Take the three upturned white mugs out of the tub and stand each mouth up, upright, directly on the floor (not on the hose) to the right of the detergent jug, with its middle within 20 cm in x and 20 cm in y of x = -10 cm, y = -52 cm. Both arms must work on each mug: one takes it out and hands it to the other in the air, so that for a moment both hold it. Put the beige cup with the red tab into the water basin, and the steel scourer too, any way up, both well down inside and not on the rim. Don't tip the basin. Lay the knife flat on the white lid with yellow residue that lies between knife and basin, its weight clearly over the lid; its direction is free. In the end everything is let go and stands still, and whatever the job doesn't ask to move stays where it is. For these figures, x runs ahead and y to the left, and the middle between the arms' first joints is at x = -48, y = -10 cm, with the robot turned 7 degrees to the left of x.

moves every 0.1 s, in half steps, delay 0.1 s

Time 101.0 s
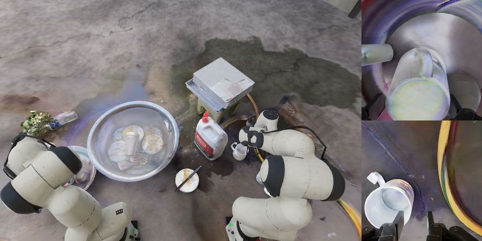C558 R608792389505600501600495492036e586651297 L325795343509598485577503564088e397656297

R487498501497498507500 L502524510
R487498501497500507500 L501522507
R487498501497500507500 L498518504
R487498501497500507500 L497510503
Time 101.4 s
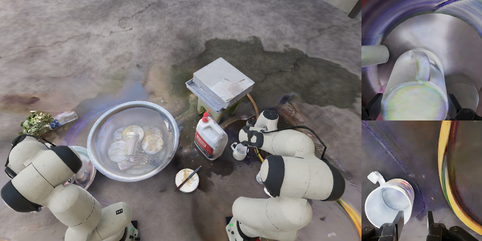C558 R607792388505600501600495492036e586651297 L326797344511598486576500565088e396657298

R487498501497500507500 L497500503
R487498501497500507500 L496494505
R488498503497498507500 L496492505
R491496505 L496492505
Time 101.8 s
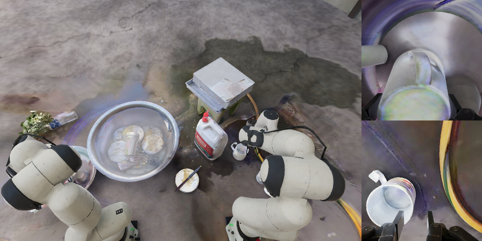C558 R606792388503600500600497492036e586651297 L326799343512598486576500565088e395658299

R495496507 L496492505
R497498507 L496492505
R498500506 L496492505
R498500506 L498492504
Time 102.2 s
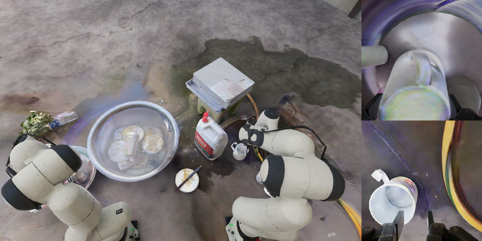C558 R606791388502600499600498492036e586651297 L325798344512598486576500565088e395658299

R498500506 L499494502
R498500506 L502496501
R498500506 L503498499
R498500506 L503498497
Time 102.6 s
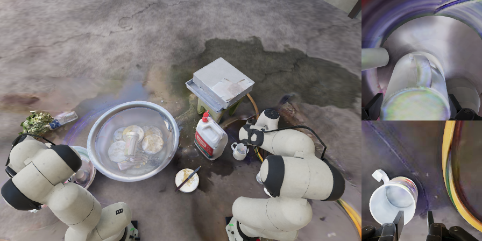C558 R606791388502600499600498492036e586651297 L325798344511599487576500565088e395658299

R500500504 L503498497
L503498497
R502504501 L505498498
R502504501 L505498498
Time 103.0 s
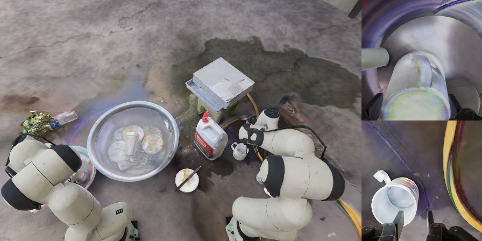C558 R606791389502600499600498493036e586651297 L325798344511599487576500565088e395658299

R502504501 L505498498
R502504501 L505498498
R502504501 L505498498500500500460
R502504501 L503498497500500500460
R502504501 L503498497500500500460
R502504501 L503498497498500499460
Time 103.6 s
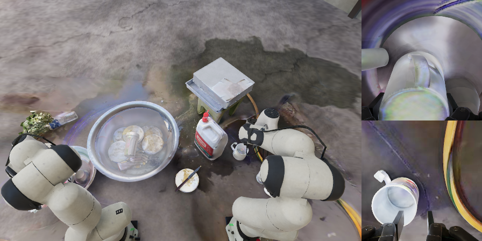C558 R605791389502600499600498493036e586651297 L325798344511599487576500565082e395658299

R502504501 L503498497498500499460
R502504501 L503498497498500499460
R502504501 L503498497
R502504501 L503498497
R502504501 L503498497
R502504501 L503498497
R487472490500500504500 L499450502
R469440480502500510500 L494402504
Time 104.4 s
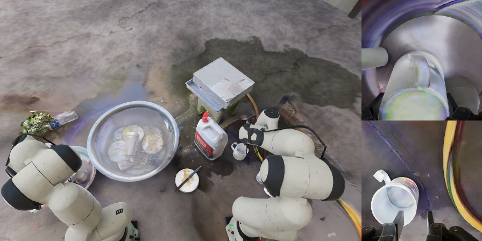C558 R605791388501600499600499492036e586651296 L325798344512598486576500565082e396657298

R449414463502500516500 L491356507
R433396447505500518500 L487326505
R421388436507500520504 L504332502502502501490
R411392425508498521500 L520352498502502494490
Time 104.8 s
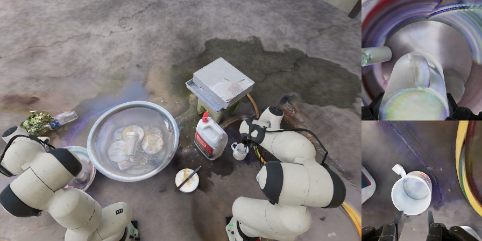C558 R598783386491600498599509492036e583650290 L324781347515598487577497564082e398655294

R414408422508498521506 L545396497504504485490
R421420425508500521500 L559434499505506478490
R435438433507500518500 L562462507507508475490
R436446442507502518500 L571474513508508471490
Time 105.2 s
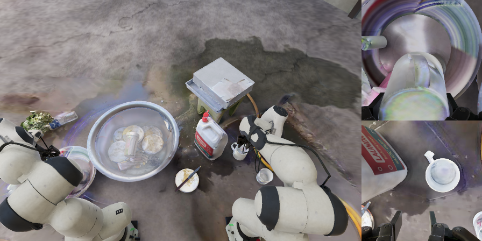C558 R584768377477597499597523493042e577650272 L332764348525596490577487562082e402652286

R432448447507502520500 L577476518510510467490
R435454453505500518500 L569476517509508469490
R430456455507500520500 L571474517510508467490
R422456458506502522500 L573472518511510465490
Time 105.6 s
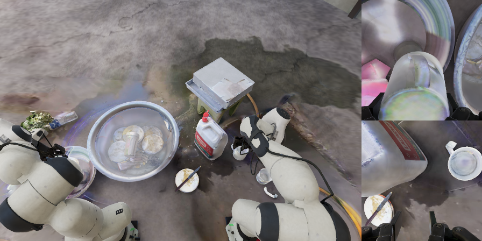C558 R574762372468595500594532493042e575652263 L344761350541591492576470558082e403652286

R430462461507502520500 L563476516509508469490
R425462461506502522500 L565478517509508469490
R421462462505502524500 L566480518510508467490
R428466465506502522500 L560484517508508471490
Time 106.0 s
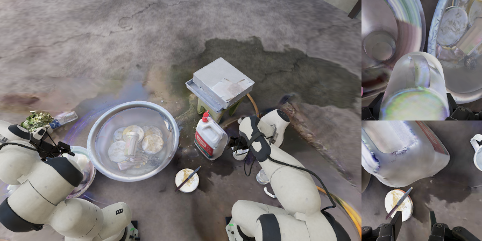C558 R564757369458591501591542493042e575653257 L354757351555584495573456552082e403652286

R425468468506502522505 L562486518507508468490
R419470470507502525505 L566484519506508466490
R426474470506502522505 L559486519505508467490
R421474471505502524500 L561488520505510467490
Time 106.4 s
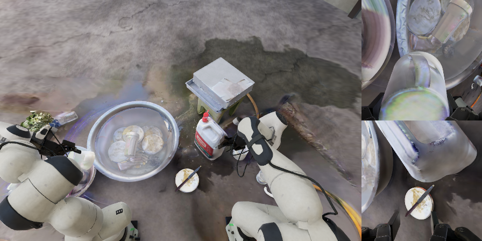C558 R552753367447585502585553494046e576654253 L366754353568573497566440546082e402653287

R419474472504502526500 L566486519508510466490
R424476474505502524500 L562488518506508470490
R422478475504502526500 L564486519507508468490
R418480478504502526500 L568486518506508466490
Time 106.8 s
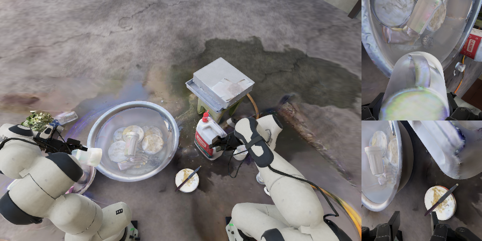C558 R538749366436577503576564494047e579655251 L378750356581558496555426539082e400654291

R425484481505504524500 L564488514505508467490
R424486485506504522500 L565490515505508467490
R420490489505504524500 L570490515505510467490
R423492491504504521500 L568490514504508469490
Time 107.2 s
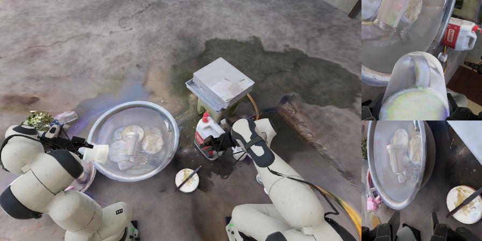C558 R526745365426568504567574495047e581655251 L387747358589545495544417533082e399655294

R421498492502504520500 L572490514505508467490
R417502495502504520500 L575488513506508466490
R423506497500502520500 L572490509505508467490
R420508498500502520505 L574490510504508465490
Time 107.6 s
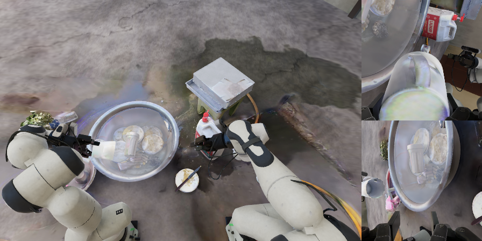C558 R513741364418557506557582497047e583655252 L398743361595530492531409527082e398656298

R417508501499502522505 L576490511504508465490
R420508503500502520505 L572492509503508467490
R415508505498502521500 L575492508503508467490
R412506508499502522500 L579490510504508465490
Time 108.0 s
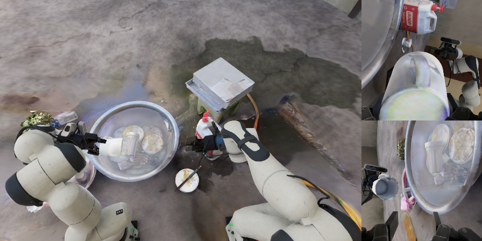C558 R500740364411545507545589498052e584653257 L408740363598513488515403521082e397658302

R416506508498502519500 L575490508505508467490
R414508509498500519500 L577490509504508465490
R411506510498500519500 L577490509504508465490
R416506508498500519500 L573490507503508467490
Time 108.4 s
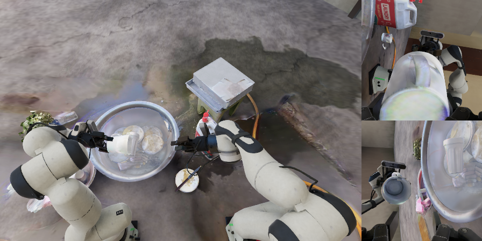C558 R485737364405530508530595499052e582651266 L421736365598494483496401515082e397661308

R411506505498500519500 L575492508503508467490
R410506503498500521500 L577490507503510467490
R412504501498498521500 L573490507503510467490
R421512501496498514500 L567494501499506478490
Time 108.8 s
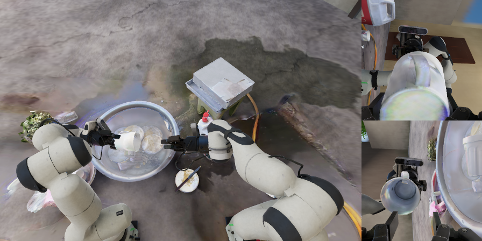C558 R474736365402520508520598500052e579650275 L430733367595480478482402511082e397663313

R434520502496498505500 L555496498497504488490
R445522502 L546498494495500496490
R454522500 L537496490
R463522499 L533496488
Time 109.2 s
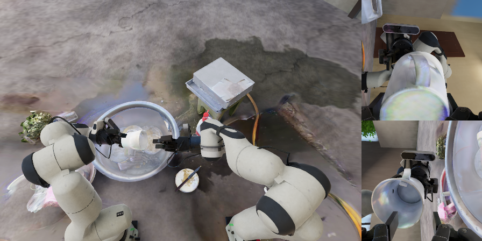C558 R464736366401514507514599500052e576650283 L438732368593472475474404510082e398665316

R472524499498502495500 L532496487495498502490
R477524499498502495500 L532496486494498504490
R479524498499502493500 L534496486496498505490
R479526498497502492500 L534496486496498505490
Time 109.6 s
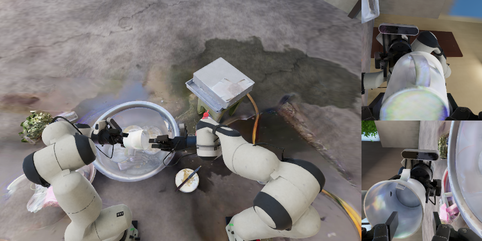C558 R459736366401512507513599500052e574650286 L440731368592470475472405510082e399665316

R477524497497502492500 L534496486495498507490
R482524497497500492500 L530500487495498507490
R489524495499500493500 L524502489494496508490
R495522496499502493500 L520504489494496508490
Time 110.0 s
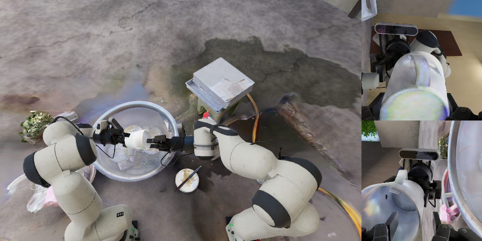C558 R457736367401513507513599500052e573650287 L442730368592470474471405510082e400664316

R499522497497502492500 L517504490494496508490
R500522496497502492500 L517504490495498507490
R498522495497500492500 L517504490495498507490
R499520493497500492500 L517504490495498507490
R499520493497500492500 L517504490495498507490
R499522493497500492500 L517504490495498507490
R499522493497500492500 L517504490495498507490
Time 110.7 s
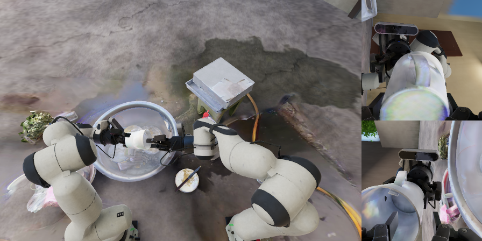C558 R456736367401513507513599500052e573650288 L443730368592470474472405510082e401664315

R499522493497500492500 L515502491495498507490
R499522493497500492500 L509500493495498507490
R499522493497500492500 L503498497496498505490
R499518493496500494500
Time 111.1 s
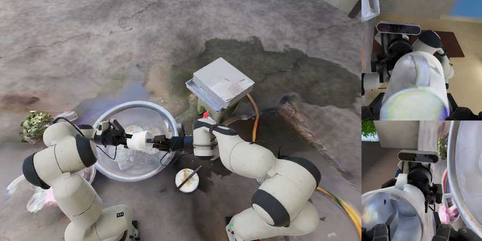C558 R456737367401514507514599500052e573650288 L445730366593472475473404510082e401663314

R502512496
R502506501 L497500503
R505502504 L497500503
R505500504 L497500503
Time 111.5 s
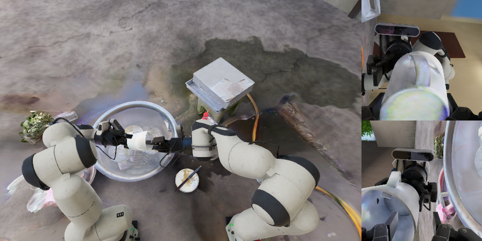C558 R456739366401516507516599499052e573651288 L445730366593472475474404511082e402662313

R505500504
R505500504
R503500503
hold
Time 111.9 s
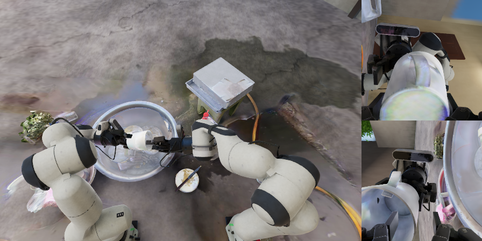C558 R456739366401516507516599499052e573651288 L445730367593472476474404512082e402662313

hold
hold
hold
hold
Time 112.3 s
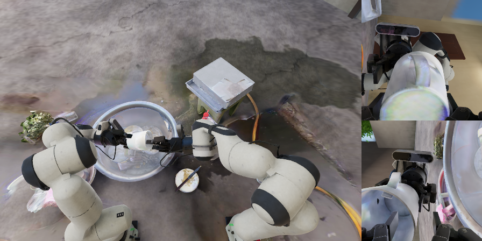C558 R456739366402516507516599499052e573651289 L445730367593472476475404512082e402662313

hold
hold
hold
hold
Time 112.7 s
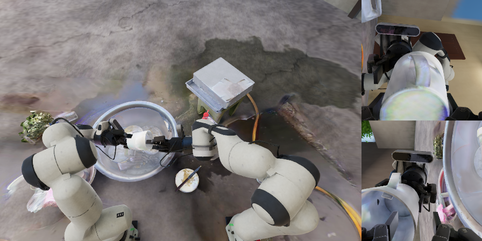C558 R456739366402516508516599498052e573651289 L445730367593472476475404512082e402662313

R501500498501500498460
R501500498501500498460
R501500498502500501460
R502498496502500501464
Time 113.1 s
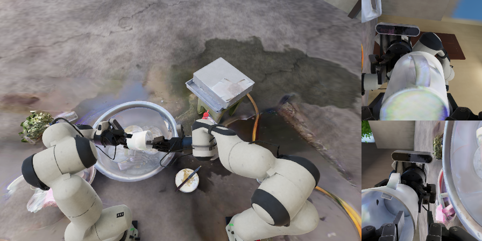C558 R456739366402516508516599498028e573651288 L445730367593472476475404512082e402662313

R502498496502500501479
R503498499502500501490
R503500497
hold
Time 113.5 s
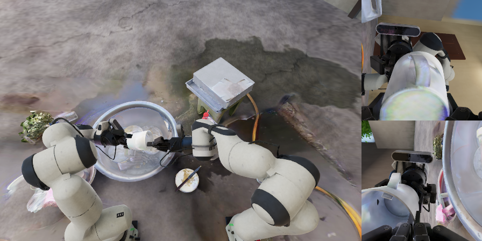C558 R456739367402516508516599498003e573651288 L445730367593473476475404512082e402662313

hold
hold
hold
hold
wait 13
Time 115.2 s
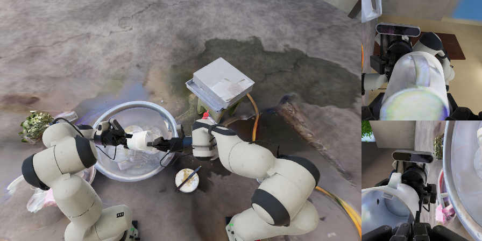C558 R456739366402516508516599499003e573651289 L445730367593473476475404512082e402662313

L498498499500500500514
L498498499500500500506
L498498499500500500506
hold
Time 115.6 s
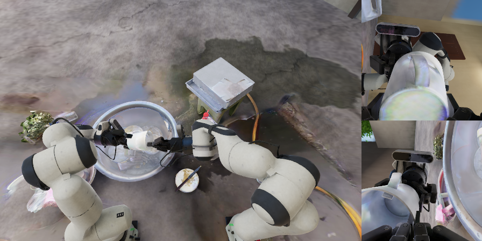C558 R457740366402516508516599499003e573651288 L445730366593472476475404512088e402662313

R497492501
R497492501
R497492501
R497494501
R497494501
R497494501
R497494501
R507492499 L470510509
R517488496 L444518515
R519488497 L436522516
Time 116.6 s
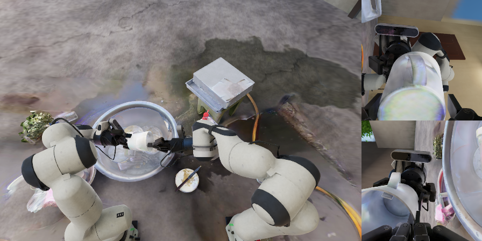C558 R457740366402516508516599499003e573650288 L444730367593473477475404511088e401662313

R547484492498500495497 L431526518
R572482490497500492497 L433534515498508499500
R589482486496500489497 L438538513498510499500
R598482479495498481497 L456538507498512499500
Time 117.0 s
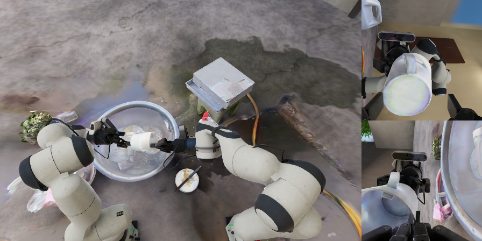C558 R462739365402518508518598500003e576650283 L435730369594473481474404510088e399663313

R600486469495498472497 L472536503498512499500
R584488471495498472497 L486532498498512499500
R584492471495500465497 L491528496498512499500
R587498470495500461497 L494526493500512500500
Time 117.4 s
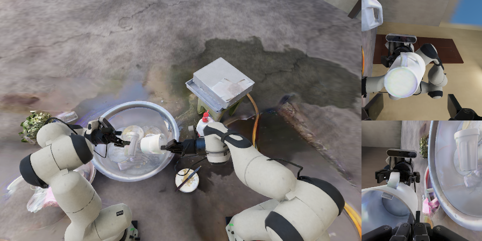C558 R475739361405530507529596498003e581650270 L432731371594472481473404510088e396666316

R577498479496502463497 L494526493499512502500
R582498481498504464497 L494526493499510502500
R587500479497504462497 L494526493499510502500
R579500484497502466497 L494526493499510502500
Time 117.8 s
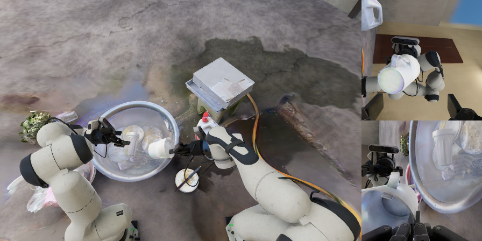C558 R486741356412547505547588497003e585653257 L431731371594472480473404510088e396666316

R583498484498504464497 L494526493499510502500
R589498481499504462497 L494526493499510502500
R577496483497504466497 L495524496500510500500
R580494480497504466497 L496518498501508498500
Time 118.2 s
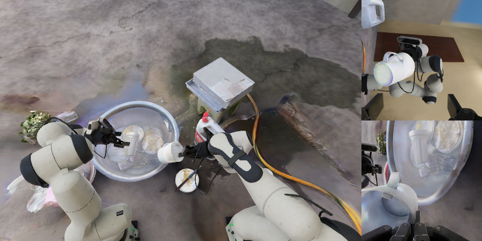C558 R500744353423564505564577496003e588658245 L431733370594473478475404512088e396667317

R587496481498502464497 L500512500
R579496484497502466497 L502506501
R584498488499504467497 L503502499
R588502488497504466497 L502500496
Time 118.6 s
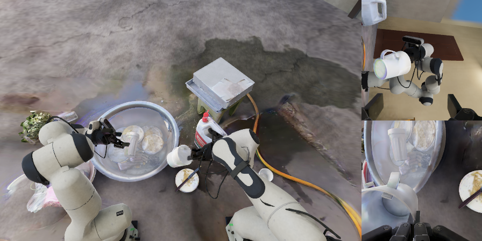C558 R510745350433574504574567495003e587662237 L430734371593472477475404513088e395668319

R580502491498504469497 L502500494
R586504493498504469497 L502500494
R591504496499504467497 L504500495
R583504499499504471497 L504500495
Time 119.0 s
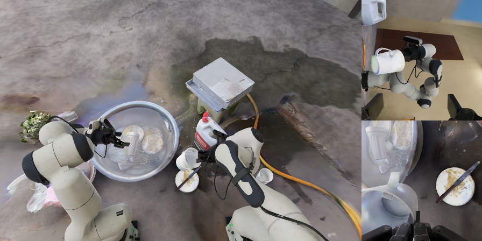C558 R521748347445583503583555495003e584666231 L430734371593472477475404513088e395668319

R588504503499504471497 L504500495
R593506505499504471497 L504500495
R589506506500504474497 L504500495
R592506509499504476497 L503500497
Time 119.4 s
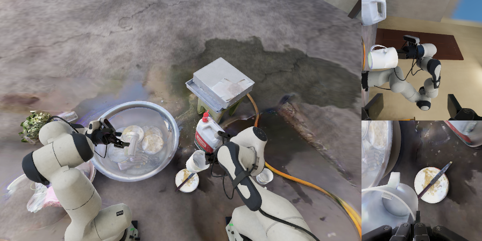C558 R533752347457590502590543494003e581668228 L430734371593472476474404513088e395668319

R596508511499504476497
R593508512501502478497
R596510515502500481497
R598512520502498481497
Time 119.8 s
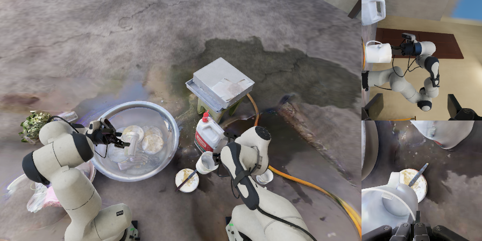C558 R545756347467594502594533492003e577668228 L431734370593472476474404512088e395668319

R599514523501498483497e466486524
R598516529501498483497
R601520534500498485497
R603524540500498485497
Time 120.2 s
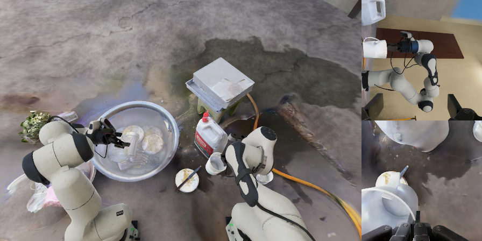C558 R558760348474596502596526492003e572668230 L431734370593472476474404512088e395668319

R576518537500498489497
R575520539498498490497
R580524541498496490497
R593528547498496488497
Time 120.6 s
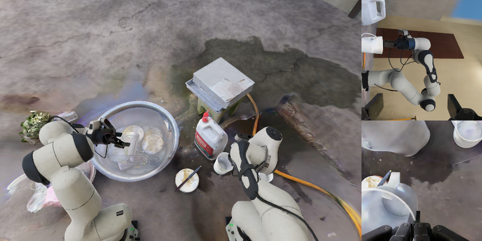C558 R569765350479598502597522491003e569665234 L431734370593472476474404512088e395668319

R576520541498496490497
R578526540498498490497
R582528542498496490497
R590532545498496488497
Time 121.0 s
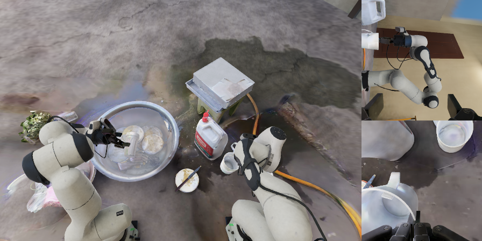C558 R580770354483599502598517491003e569660242 L431734370593472476474404512088e395668319

R590546545496496489497
R586558543496498489497
R572558540495496491497
R557572535496496494497
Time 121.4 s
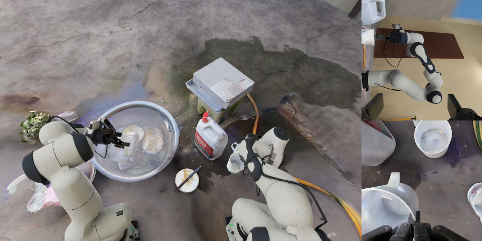C558 R589777356487599502599513491003e570656251 L431734370593472476474404512088e395668319

R545580532498496495497
R538584529498496495497
R529564523497496497497
R524556521496496498497
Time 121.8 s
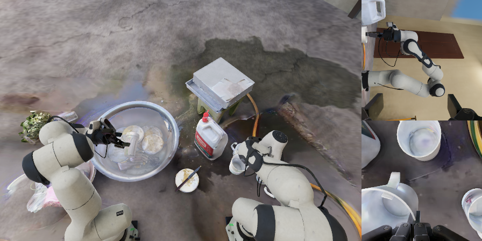C558 R594789358489599501599511490003e574652265 L431734370593472476474404512088e395668319

R518548523
R518544525
R516542524
R512538523
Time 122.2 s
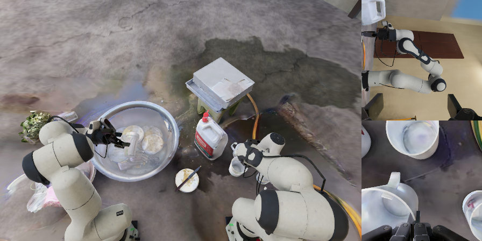C558 R595795358489599500599511491003e577650273 L431734370593472476474404512088e395668319

R510532522
R509528524
R508526523
R508524523
